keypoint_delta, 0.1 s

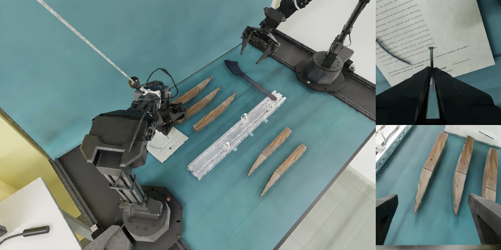R 246 642 762, -55 31 -78, -84 -21 51, 65. L -79 726 464, 0 100 0, 89 0 46, 1. Camera 792, 0 83 56, 100 0 0

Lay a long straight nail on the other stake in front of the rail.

R500500500503501497496499502 L532487487496499500503499508
